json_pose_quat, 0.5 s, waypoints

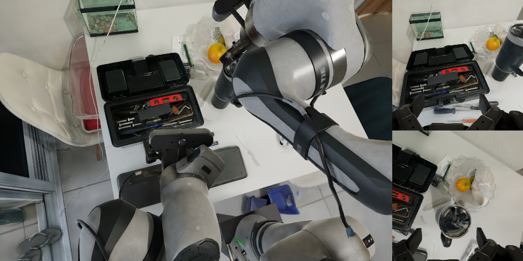R 508 -317 383, 36 -18 -92, 33 -89 31, 89. L 361 -99 277, 71 -15 -68, -22 -97 -1, 89. Camera 201 -16 872, 24 -23 -94, -30 -94 15
{"right": {"position": [0.508, -0.317, 0.383], "rotation": [0.128, 0.959, 0.193, 0.161], "gripper": 0.089}, "left": {"position": [0.361, -0.099, 0.277], "rotation": [0.039, 0.912, -0.105, 0.395], "gripper": 0.089}}

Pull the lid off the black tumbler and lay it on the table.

{"right": {"position": [0.514, -0.319, 0.385], "rotation": [0.135, 0.958, 0.198, 0.155]}, "left": {"position": [0.380, -0.268, 0.215], "rotation": [0.068, 0.879, -0.139, 0.450]}}
